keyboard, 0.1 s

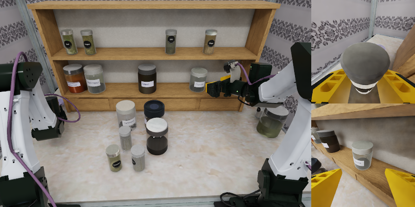R 252 354 673, -56 20 81, 82 0 57, 93. L -478 492 647, -57 28 77, 80 0 60, 43. Camera 530, 0 57 82, 100 0 0

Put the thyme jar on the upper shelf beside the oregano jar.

R> a1 L> r1 s1 x43
